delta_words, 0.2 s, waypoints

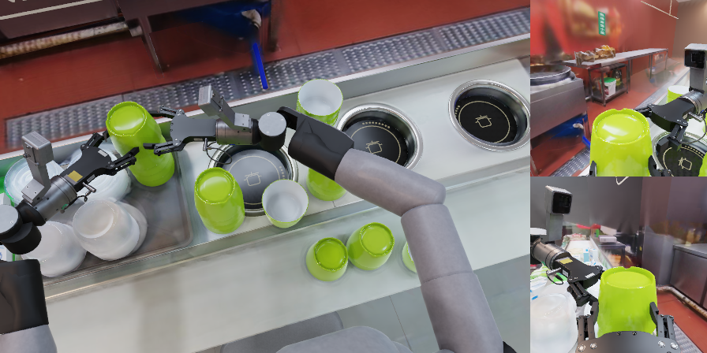R -241 731 440, -100 0 1, 1 -1 100, 70. L -311 742 414, 55 23 80, 83 0 -56, 70. Camera 1047, 0 91 41, 100 0 0

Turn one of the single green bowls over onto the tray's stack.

R left 6 down 17 near 13 ccw 2 close 1 L right 11 down 12 away 1 cw 1
